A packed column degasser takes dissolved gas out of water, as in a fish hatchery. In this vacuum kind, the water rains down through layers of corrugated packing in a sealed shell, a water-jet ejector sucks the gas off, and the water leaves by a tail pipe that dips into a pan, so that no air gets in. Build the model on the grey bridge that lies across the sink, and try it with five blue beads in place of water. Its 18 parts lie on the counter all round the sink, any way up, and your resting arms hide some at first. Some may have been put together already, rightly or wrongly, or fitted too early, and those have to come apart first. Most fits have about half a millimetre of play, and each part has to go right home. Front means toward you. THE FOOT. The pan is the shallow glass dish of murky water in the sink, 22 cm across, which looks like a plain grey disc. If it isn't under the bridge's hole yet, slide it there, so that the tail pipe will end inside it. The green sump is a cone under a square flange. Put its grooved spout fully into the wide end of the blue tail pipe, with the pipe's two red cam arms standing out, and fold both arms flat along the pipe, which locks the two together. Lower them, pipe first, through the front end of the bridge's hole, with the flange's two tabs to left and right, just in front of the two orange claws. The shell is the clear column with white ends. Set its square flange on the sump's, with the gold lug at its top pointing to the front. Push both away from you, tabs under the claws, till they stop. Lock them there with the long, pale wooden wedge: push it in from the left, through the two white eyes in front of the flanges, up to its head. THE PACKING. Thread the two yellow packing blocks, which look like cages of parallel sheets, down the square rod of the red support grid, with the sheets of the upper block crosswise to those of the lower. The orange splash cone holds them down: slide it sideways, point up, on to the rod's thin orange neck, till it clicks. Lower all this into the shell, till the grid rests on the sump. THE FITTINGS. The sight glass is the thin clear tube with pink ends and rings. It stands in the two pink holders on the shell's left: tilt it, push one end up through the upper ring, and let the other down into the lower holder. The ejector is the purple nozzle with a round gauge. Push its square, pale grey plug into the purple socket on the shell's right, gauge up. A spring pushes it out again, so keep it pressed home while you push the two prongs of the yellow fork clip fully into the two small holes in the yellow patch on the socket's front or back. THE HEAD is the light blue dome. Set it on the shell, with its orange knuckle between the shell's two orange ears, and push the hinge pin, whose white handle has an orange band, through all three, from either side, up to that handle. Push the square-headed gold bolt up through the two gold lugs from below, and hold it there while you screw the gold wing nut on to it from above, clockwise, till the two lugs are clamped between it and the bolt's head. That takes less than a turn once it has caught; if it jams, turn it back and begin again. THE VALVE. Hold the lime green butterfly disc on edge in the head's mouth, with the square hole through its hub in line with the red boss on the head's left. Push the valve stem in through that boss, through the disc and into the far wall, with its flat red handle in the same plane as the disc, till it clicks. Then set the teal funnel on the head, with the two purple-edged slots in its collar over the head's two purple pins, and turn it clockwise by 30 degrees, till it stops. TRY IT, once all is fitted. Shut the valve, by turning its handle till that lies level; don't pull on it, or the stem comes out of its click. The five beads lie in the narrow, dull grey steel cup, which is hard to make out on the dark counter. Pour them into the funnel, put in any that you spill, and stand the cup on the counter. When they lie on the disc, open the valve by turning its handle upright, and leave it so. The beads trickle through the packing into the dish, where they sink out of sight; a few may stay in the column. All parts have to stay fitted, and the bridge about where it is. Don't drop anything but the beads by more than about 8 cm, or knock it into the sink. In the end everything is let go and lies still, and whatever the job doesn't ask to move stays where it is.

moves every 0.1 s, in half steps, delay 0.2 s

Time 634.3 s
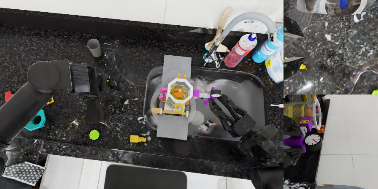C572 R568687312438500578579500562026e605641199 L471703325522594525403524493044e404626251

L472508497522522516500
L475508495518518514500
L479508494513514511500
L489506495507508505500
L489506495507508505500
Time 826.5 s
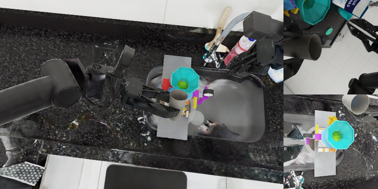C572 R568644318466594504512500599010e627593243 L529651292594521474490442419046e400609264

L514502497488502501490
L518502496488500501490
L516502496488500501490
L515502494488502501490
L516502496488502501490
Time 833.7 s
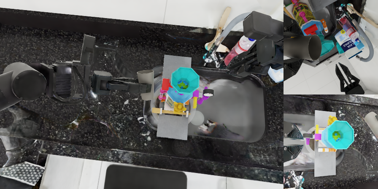C572 R568644318466594504512500599010e627593243 L507654310595531502528420446046e389596257

L472570519531490509490
L472576519531490511490
L474578519533490511490e508522501
L487552505519496506490e507514505
L487552507517496508490
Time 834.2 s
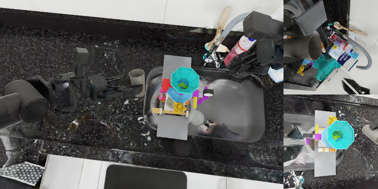C572 R568644318466594504512500599010e627593243 L499669317591535523539447425046e388601252

L483552528531492509490
L485550510519494506490
L484556504517496506490
L480558520529494507490
L485552508517494506490
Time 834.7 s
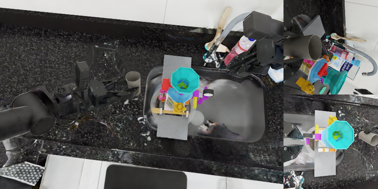C572 R568644318466594504512500599010e627593243 L495680322588533535546465418046e391607253

L488556503517494506490
L484556520529494509490
L487554507519496508490
L490548501513496505490
L489544509517496504490
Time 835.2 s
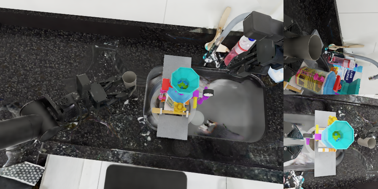C572 R568644318466594504512500599010e627593243 L491692327584529547552487415046e397616254

L491550507515496504490
L494538505510496503490
L496532500506498503490
L498526500
L500522498
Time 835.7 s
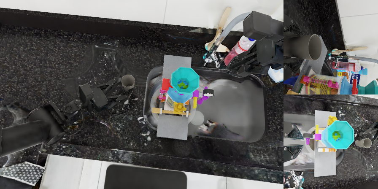C572 R568644318466594504512500599010e627593243 L489701329581526553555498416046e404625254

L500518498
L498518498
L498516500
L500516500
L500512500
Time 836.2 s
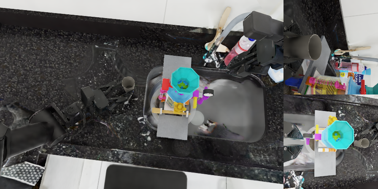C572 R568644318466594504512500599010e627593243 L489705329581526553555499416046e407628254

L500506498
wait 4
L498502500
L500504500
L500506500
L502506498
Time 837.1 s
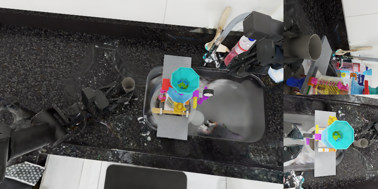C572 R568644318466594504512500599010e627593243 L489707329581526553555499416046e409630253

L500508500
L500508500
L502504500
hold
hold
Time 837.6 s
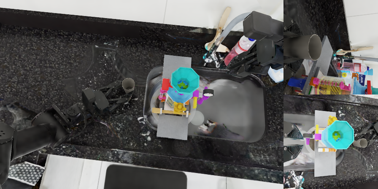C572 R568644318466594504512500599010e627593243 L489709329581526553555499416046e410631253

hold
L500502500500500500523
L500502500500500500523
L500502500500502500519
L500500500500502500508
hold
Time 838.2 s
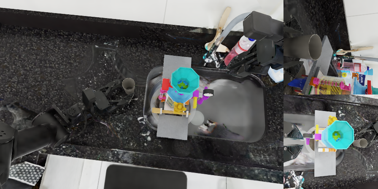C572 R568644318466594504512500599010e627593243 L489709329581526553554499416063e411631253

hold
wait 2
L485488490
L468474479
L455464475504500502500
L453458475510502503500
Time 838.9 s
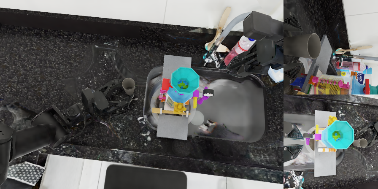C572 R568644318466594504512500599010e627593243 L488707328582525552554499416068e409630253

L472452483521508506500
L487448491531512509500
L498446500535512508500
L498448504535510508500
L500452504535510508500
